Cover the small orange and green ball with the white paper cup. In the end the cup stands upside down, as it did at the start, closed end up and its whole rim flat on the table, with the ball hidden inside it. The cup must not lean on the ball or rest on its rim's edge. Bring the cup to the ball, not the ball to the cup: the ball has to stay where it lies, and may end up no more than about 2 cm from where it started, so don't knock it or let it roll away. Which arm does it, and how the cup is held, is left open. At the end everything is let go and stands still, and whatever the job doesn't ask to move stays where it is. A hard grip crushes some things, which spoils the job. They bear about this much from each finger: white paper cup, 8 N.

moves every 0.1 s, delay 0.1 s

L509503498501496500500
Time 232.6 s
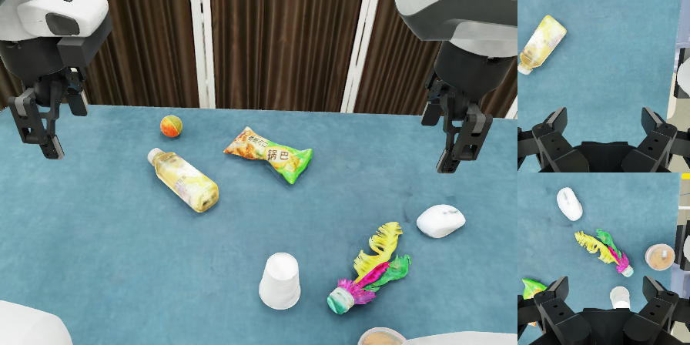C546 R562597353501600502495502400085e555513234 L437598359500600498494498400085e431513242

L519507497502492500500
L532512494502486500500
L542517491502482500500
L546520488501479500500
L547521488501478500500
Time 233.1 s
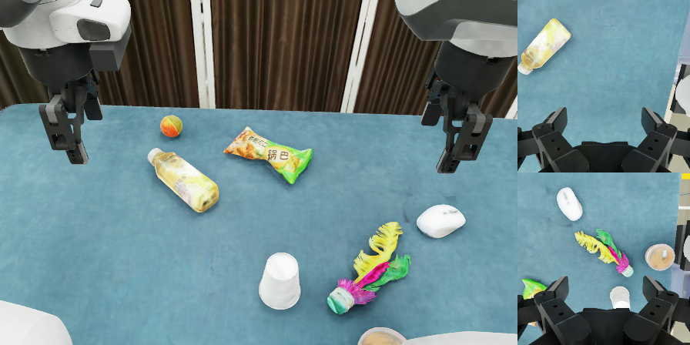C546 R562597353501600502495502400085e555513234 L446601357499600499510499400085e432513241

L546522488501477500500
L545523488501477499500
L544524489501476499500
L544525489501476499500
L544526490500476500500
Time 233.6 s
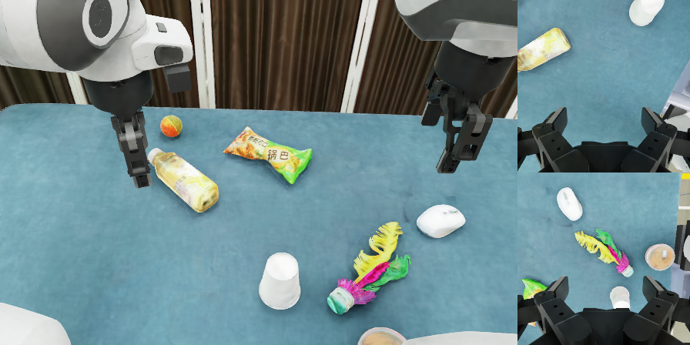C546 R562597353501600502495502400085e555513234 L463608353500600500537500407085e435513241

L544527490500477500500
L544528491499477499500
L544529491499477499500
L543530491499476499500
L543531491499476499500
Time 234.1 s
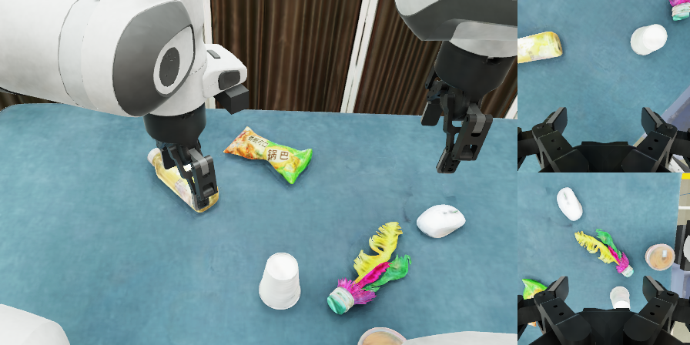C546 R562597353501600502495502400085e555513234 L479616349499600501562501421085e439512244

L543531491499476499500
L543532491499477499500
L543532492499477499500
L544532493498476499500
L543533494498476498500
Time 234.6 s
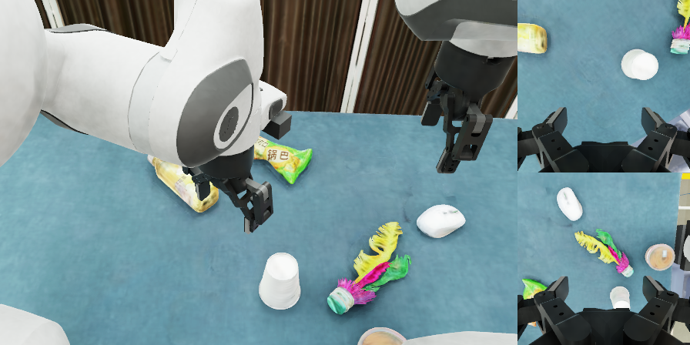C546 R562597353501600502495502400085e555513234 L493626345499600502581502442085e443510251

L542534495498476498500
L539534495497477498500
L535532496497479498500
L530528497497482498500
L521520499497488498500
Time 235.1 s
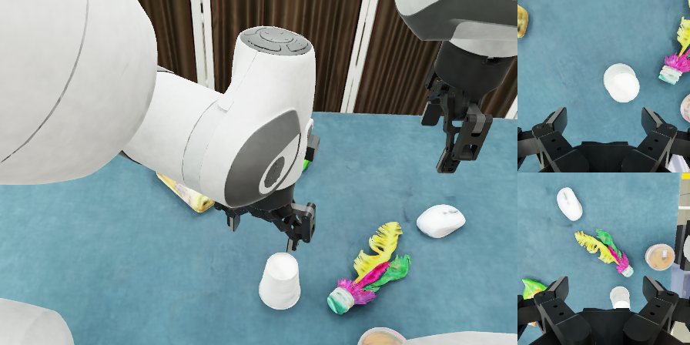C546 R562597353501600502495502400085e555513234 L506637343499600502594502465085e449508262

L517517500498491499500
L514515500498493499500
L513514500499494499500
L512513499499495499500
L511512499499496499500
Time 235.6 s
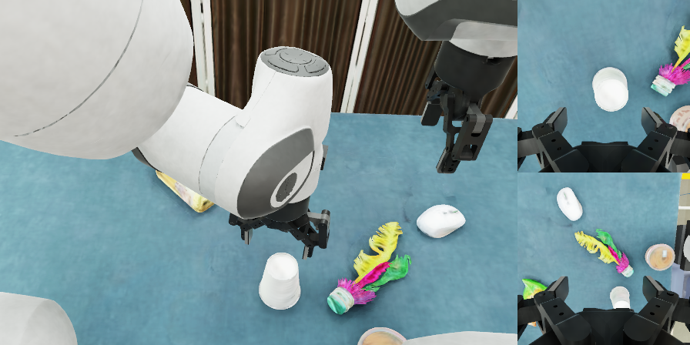C546 R562597353501600502495502400085e555513234 L510641342500600501596500473085e451507271

L511511499499496500500
L510511499499496500500
L511511498498496499500
L509509499498497499500
L506507499
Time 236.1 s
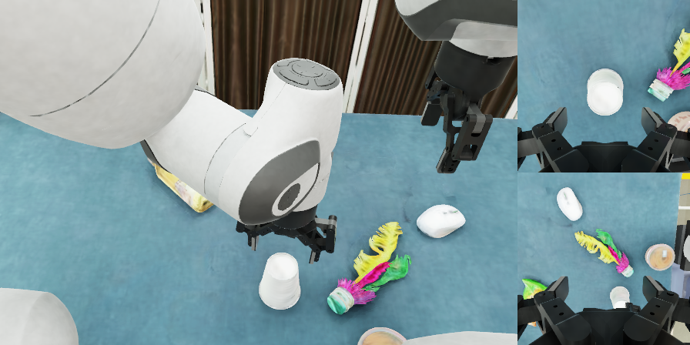C546 R562597353501600502495502400085e555513234 L513644342499600501597501476085e451506276

L505505499
L504503499
L503503499
L503503500
L502503500
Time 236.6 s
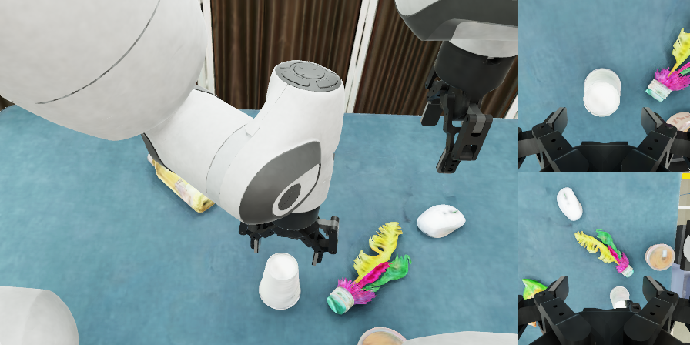C546 R562597353501600502495502400085e555513234 L514645342500600500597500477085e451506278

L502502500
hold
hold
hold
hold
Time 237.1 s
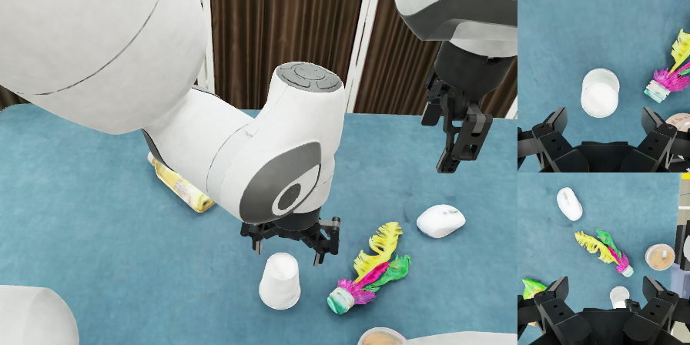C546 R562597353501600502495502400085e555513234 L514645342500600499597500477085e451506281

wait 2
L496508502
L494516504
L494528503
L496537500
L500543496496499497500
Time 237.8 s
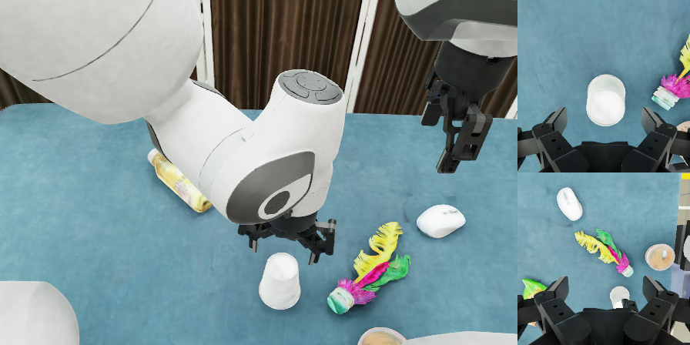C546 R562597353501600502495502400085e555513234 L512649344497600504597504476085e450507287

L504546492494499496500
L504542491494499497500
L505536492495499498500
L505525495497499499500
L505517498
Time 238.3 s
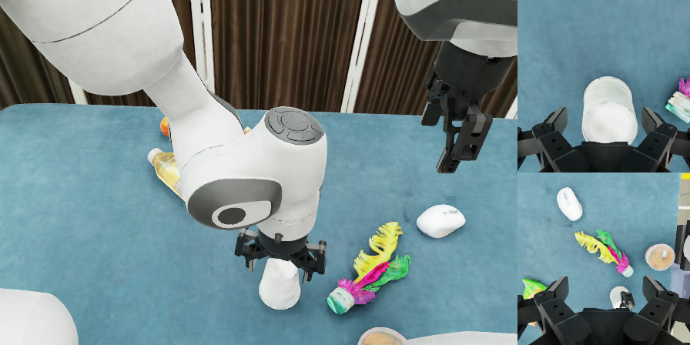C546 R562597353501600502495502400085e555513234 L512663343501600501597500477085e445512311

L503510500499500501474
L502505501500500501474
L501503501500500501478
L499502502500500501488
L499502501
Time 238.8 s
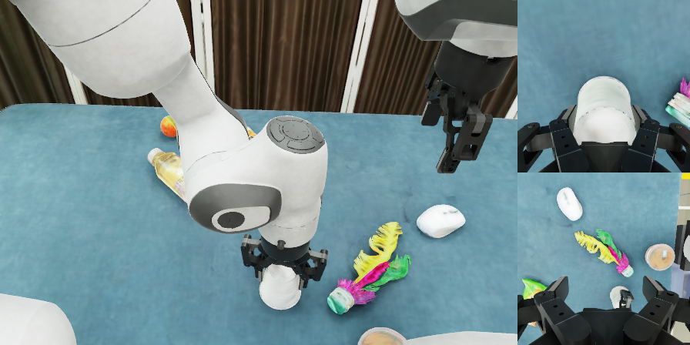C546 R562597353501600502495502400085e555513234 L513665343501600500597499477059e446515315

L498503500
L498503500
L498502500
L498502500
L498502500
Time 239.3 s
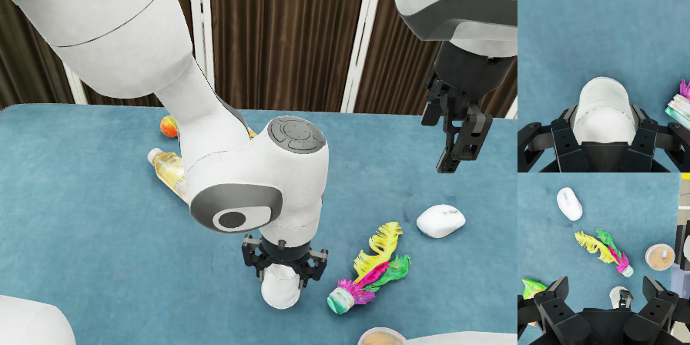C546 R562597353501600502495502400085e555513234 L513665343501600500597499477059e446515315

L498502500
L498501500
L498495500
L498489500
L497477500
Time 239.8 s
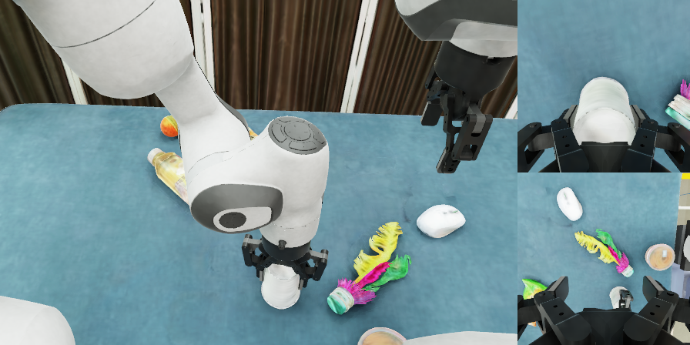C546 R562597353501600502495502400085e555513234 L513665343501600500597499478059e447514314

L496466501
L492455505502502502500
L486450508504503503500
L478451512505503504500
L472454516506504506500e533487388
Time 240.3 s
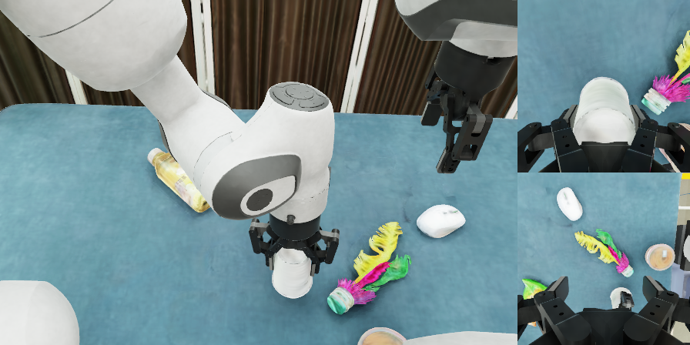C546 R562597353501600502495502400085e555513234 L517652343506600494598493481059e446509300

L466460524507504507500
L465465531507504506500
L466474536505503504500
L468483537503502503500
L469491537
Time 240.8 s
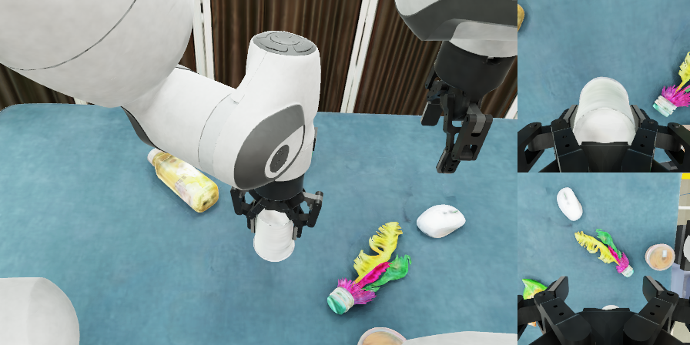C546 R562597353501600502495502400085e555513234 L507640354501600500598499479059e451506281

L469496538
L470498539499503501500
L472500539498503500500
L474501539498503500500
L475501538498503500500
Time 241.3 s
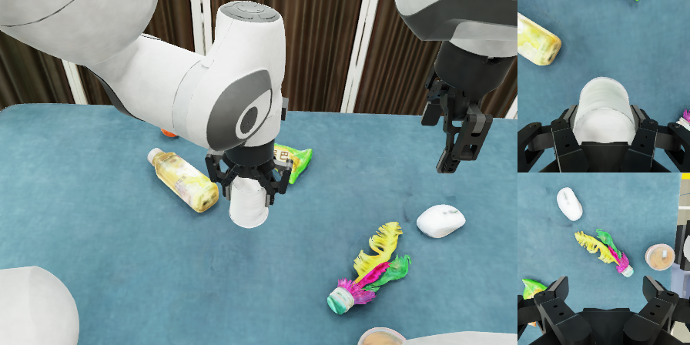C546 R562597353501600502495502400085e555513234 L496639370500600502598501480059e447507288

L477501538498503499500
L478500538498502499500
L478500539498502499500
L478500539
L479500539
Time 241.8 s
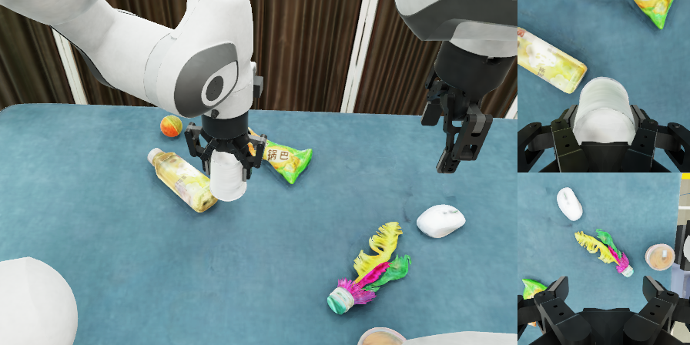C546 R562597353501600502495502400085e555513234 L487640383500600502598501478059e440508300

L479499539
L479499539
L480498540
L480498540
L480498541
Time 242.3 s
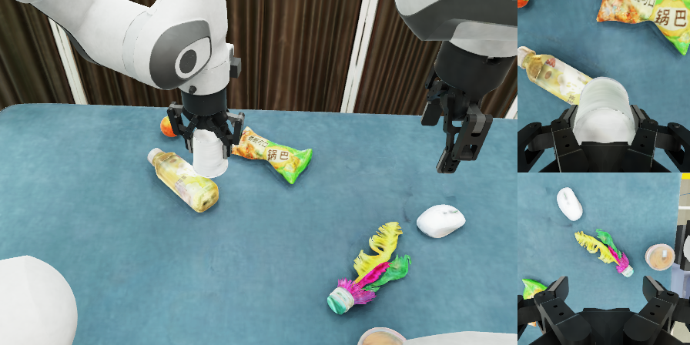C546 R562597353501600502495502400085e555513234 L477640400500600501598500478059e431512312

L480497541
L480497541e488515526
L481497542e490516525
L481497542499503500500
L482498542499504500500
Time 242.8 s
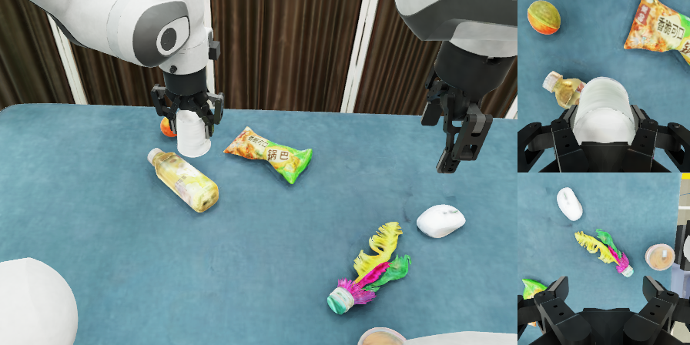C546 R562597353501600502495502400085e555513234 L468641413500600501598500480059e426516320

L483500543499504500500
L490500532499504500500
L492503529499504499500
L493504527499504499500
L493503526500504500500
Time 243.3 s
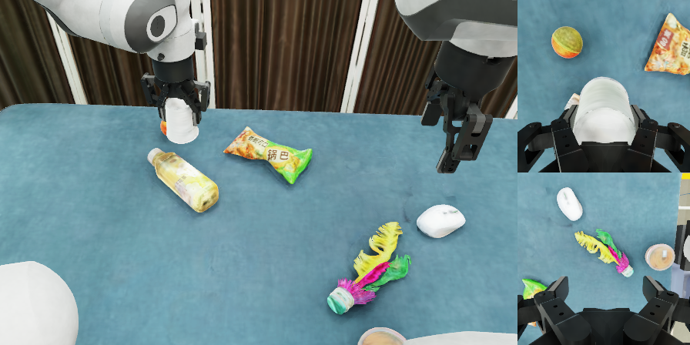C546 R562597353501600502495502400085e555513234 L461644425500600500598500480059e422523329

L496499521500503500500
L497499519500503500500
L498498517500504500500
L498497516500504500500
L499496515501504500500
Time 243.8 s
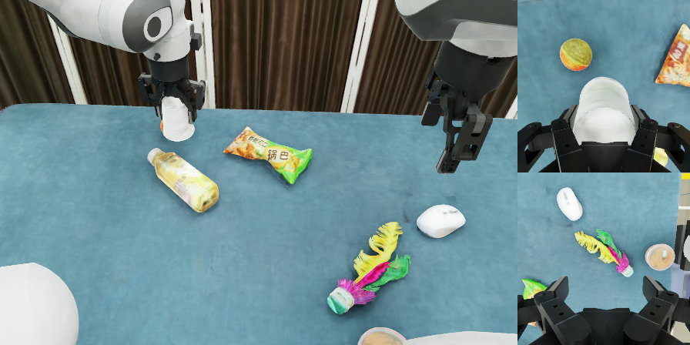C546 R562597353501600502495502400085e555513234 L458647430500600499598500481059e421527333

L499496514501504500500
L499495513501504500500
L499495513501504500500
L499495513500503500500
L501493511500503500500
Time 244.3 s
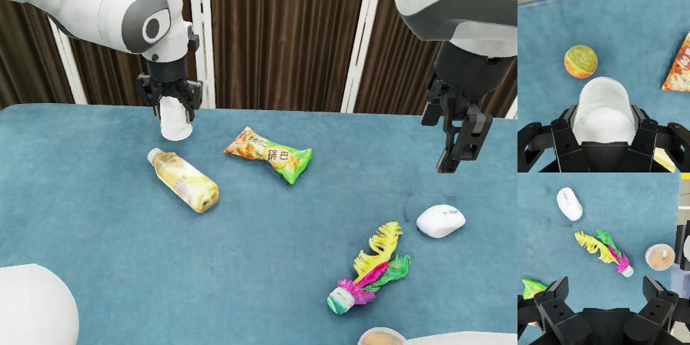C546 R562597353501600502495502400085e555513234 L456649434500600499598500480059e420530336

L502492509500504499500
L503491507501504499500
L503490506501504500500
L503489506501503500500
L503489506501503500500
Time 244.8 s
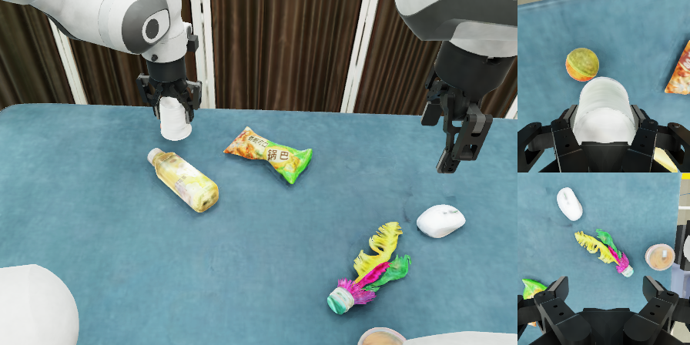C546 R562597353501600502495502400085e555513234 L456650435500600499598500480059e420531337

L503490504
L503492502
L502495500
L501497498
L500499498
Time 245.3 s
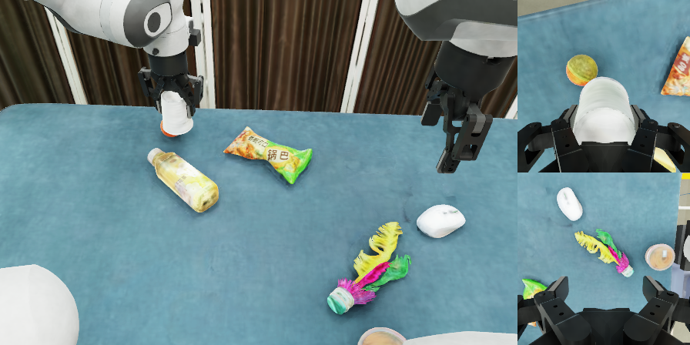C546 R562597353501600502495502400085e555513234 L457648436500600500597500477059e420531337

L499499498
L499499498
L499499498
L499499498
L499499498
L499499498
L499499498
L500500498
L500500498
L501501498
L501500499
L501500499
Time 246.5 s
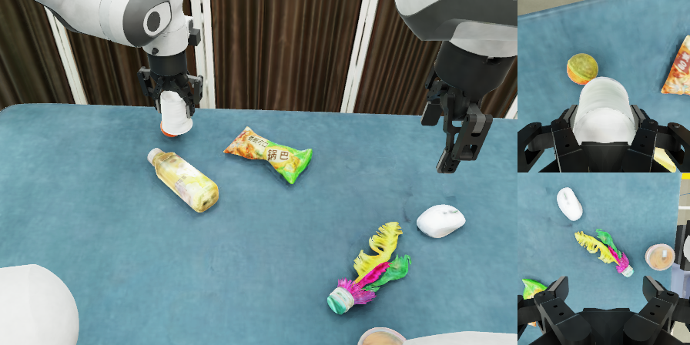C546 R562597353501600502495502400085e555513234 L456647436500600500597500477059e420531336

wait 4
L495500509
L491501518
L485502528
L482505536
L483514537
L486522535
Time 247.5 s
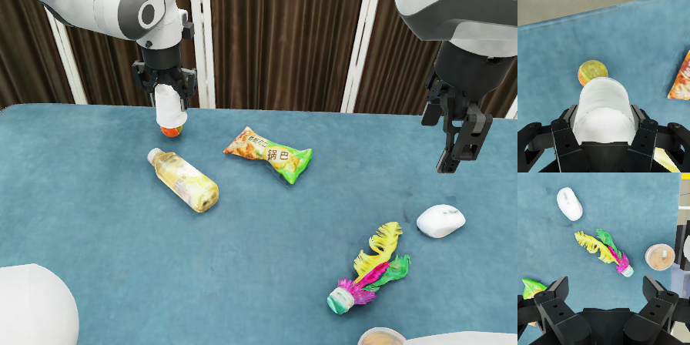C546 R562597353501600502495502400085e555513234 L452646441500600501598500478059e419532338

L493532527
L498538520
L501539515
L502536513
L501531514
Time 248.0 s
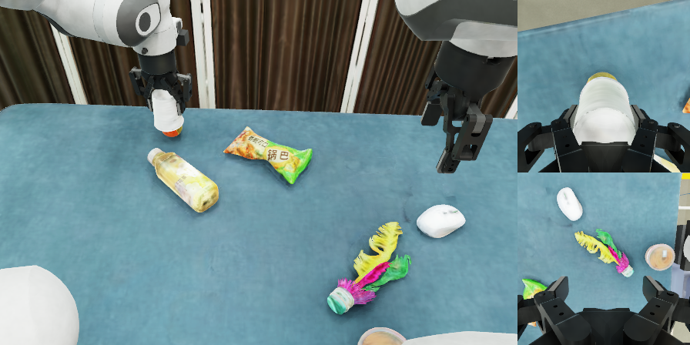C546 R562597353501600502495502400085e555513234 L449655445501600498598498479059e418539343

L500523515502501501500
L500520515503501501500
L500519514503501501500
L500519514503501502500
L500520513503501502500e508514511
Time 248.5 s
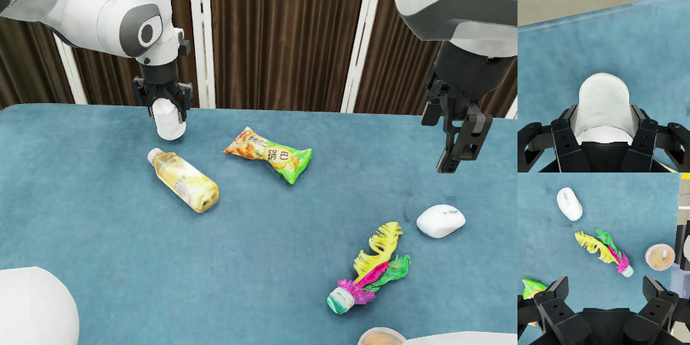C546 R562597353501600502495502400085e555513234 L449660445502600497598498478059e417542345

L501520513503501502500
L501520513503501501500
L502517512
L501514513
L501512513
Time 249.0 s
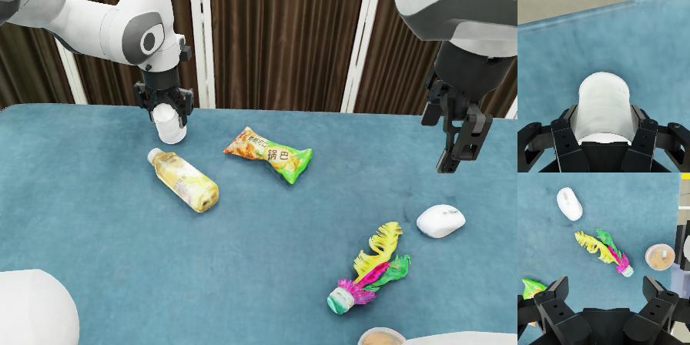C546 R562597353501600502495502400085e555513234 L449663445501600498598499478059e418544346

L501511513
L501510512
L501510512
L501509510
L501507508
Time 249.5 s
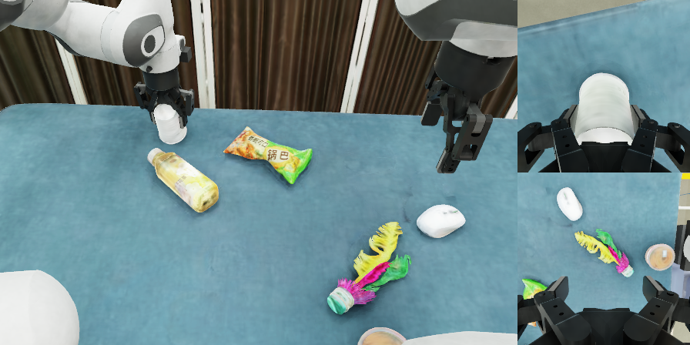C546 R562597353501600502495502400085e555513234 L450665447501600500598499478059e419545347

L500505505
L499502502
hold
hold
hold
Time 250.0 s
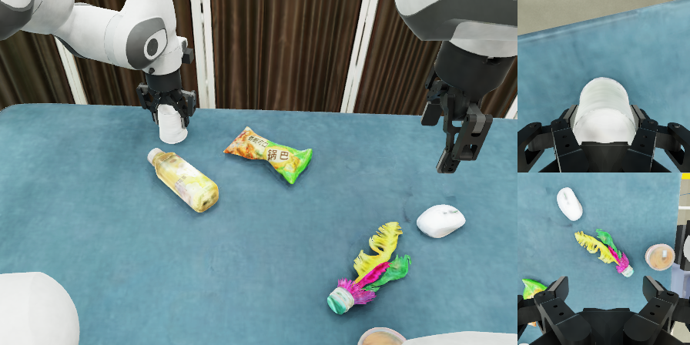C546 R562597353501600502495502400085e555513234 L450666449501600500597499477059e419547348

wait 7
L499499499499500501526
L499499499499500501526
L500499498499500500522
L501499498499500500513
L502499499
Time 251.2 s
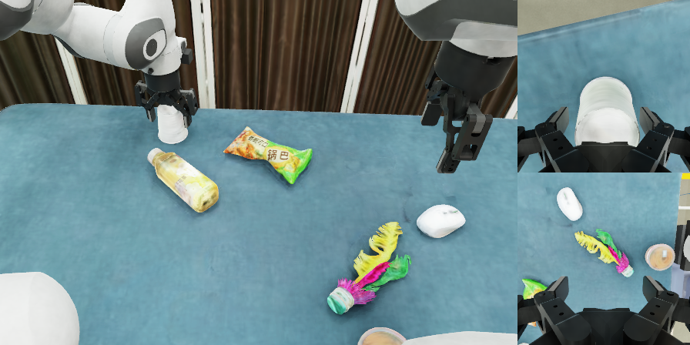C546 R562597353501600502495502400085e555513234 L449666449500600500597500477084e419547348

L502499499
L502499499
L502499499
L502499499
L502499499
L501498500
L501499500
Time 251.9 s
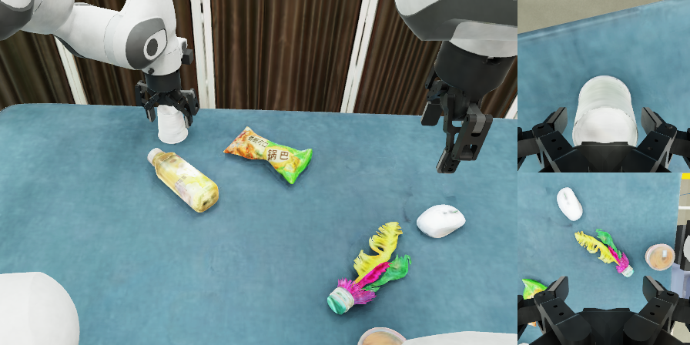C546 R562597353501600502495502400085e555513234 L450666448500600500597500477084e419547348

L500491500
L500483500
L500469500
L500458499
L499450498
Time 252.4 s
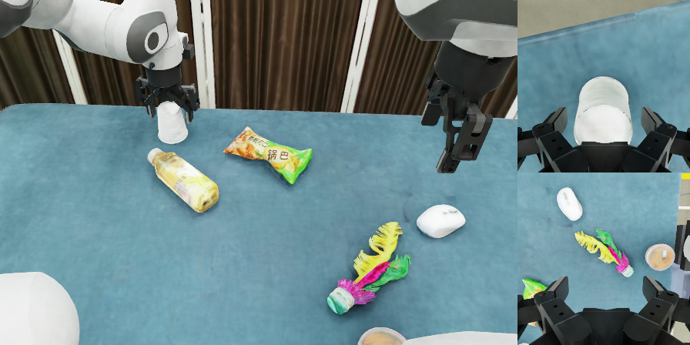C546 R562597353501600502495502400085e555513234 L450661449500600500597500477084e420544347

L497447496
L497447495
L497449494
L497465494
L497481494
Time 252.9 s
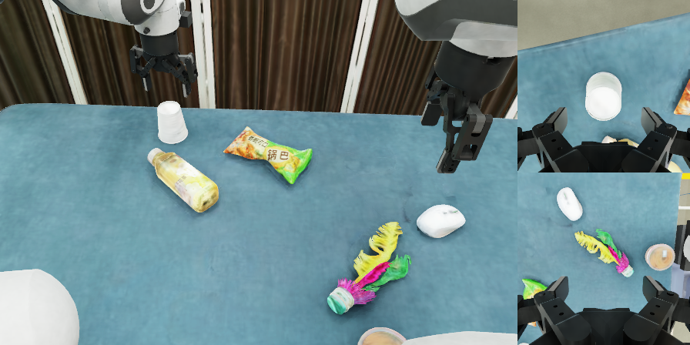C546 R562597353501600502495502400085e555513234 L450643450499600500597501477084e420538342

L498494494
L499501494
L499503495
L499503495
L499502496
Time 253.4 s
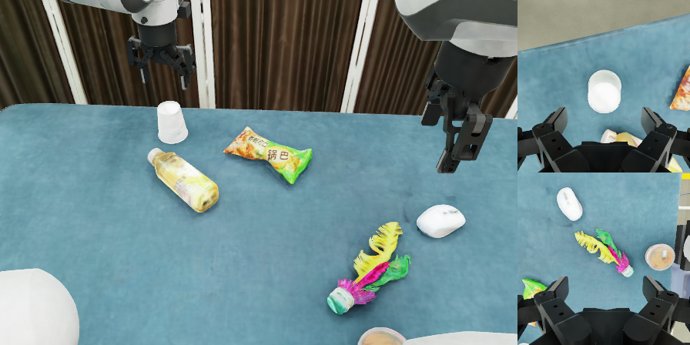C546 R562597353501600502495502400085e555513234 L450640449499600499597500477084e420535341

L499501497
hold
hold
L501498501
L501498501
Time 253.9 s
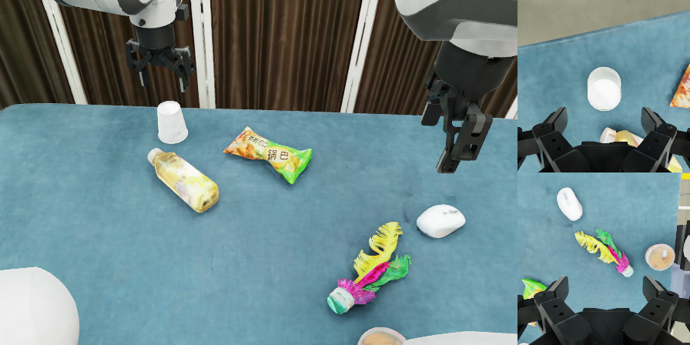C546 R562597353501600502495502400085e555513234 L450640448500600499597499477084e420535341

hold
hold
hold
hold
hold
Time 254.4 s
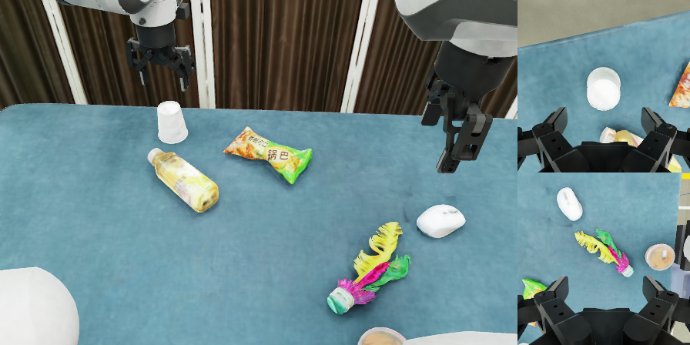C546 R562597353501600502495502400085e555513234 L450640448500600499597500477084e420535340

hold
hold
hold
hold
hold
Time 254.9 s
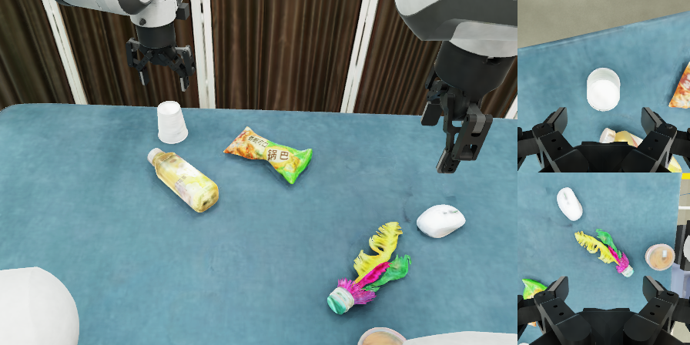C546 R562597353501600502495502400085e555513234 L450640448500600499597499477084e420535340

hold
hold
hold
hold
hold
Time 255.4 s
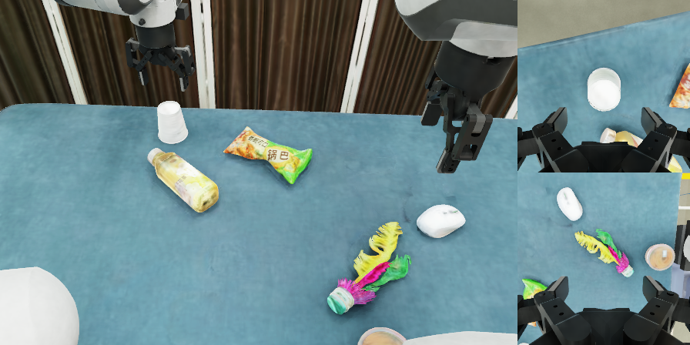C546 R562597353501600502495502400085e555513234 L450640448500600499597500477084e420535340

hold
hold
hold
hold
hold
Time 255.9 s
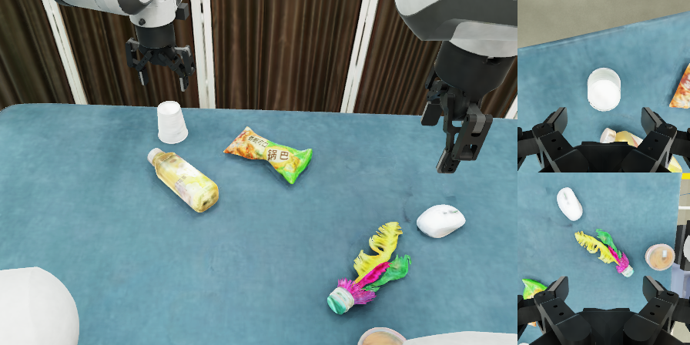C546 R562597353501600502495502400085e555513234 L450640448500600499597500477084e420535340

done
